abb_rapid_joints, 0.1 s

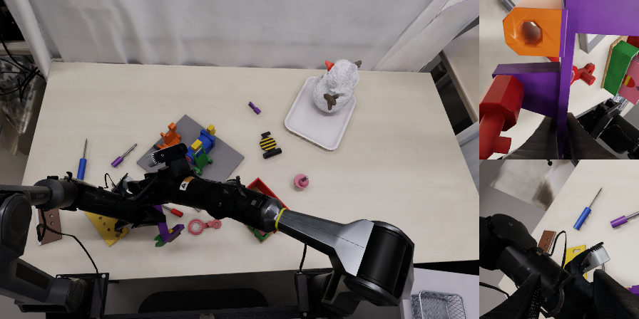R joints 61 98 -65 49 9 -13, 220 141 234, 31 78 -54, 59 -60 -54, 38. L joints -4 102 -26 -71 56 40, 178 121 69, -11 -77 -63, 37 -62 69, 5. Camera -3 0 859, 41 -11 -91, -2 -99 11
T_ROB_R: MoveAbsJ [60.9,97.6,-64.9,49.3,9.2,-12.9], vmax, fine, tool0;
T_ROB_R: g_MoveTo 38.1;
T_ROB_L: MoveAbsJ [-3.8,102.1,-26.0,-71.3,55.8,40.4], vmax, fine, tool0;
T_ROB_L: g_MoveTo 4.9;

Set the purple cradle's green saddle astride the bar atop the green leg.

T_ROB_R: MoveAbsJ [65.6,91.1,-55.6,56.2,2.2,-9.4], vmax, fine, tool0;
T_ROB_R: g_MoveTo 38.5;
T_ROB_L: MoveAbsJ [-3.5,101.8,-26.1,-72.2,57.5,41.5], vmax, fine, tool0;
T_ROB_L: g_MoveTo 0.0;
